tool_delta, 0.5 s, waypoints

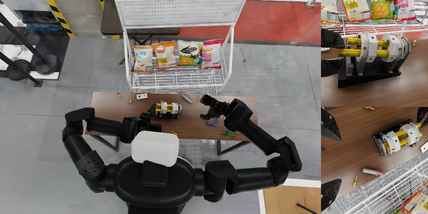R 259 1139 409, -30 89 34, 45 -18 87, 80. L -48 1209 423, 34 66 67, -14 74 -66, 17. Camera 1327, -1 94 35, 100 1 0

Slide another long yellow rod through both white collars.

R500500500500500500501 L505499501491499496483
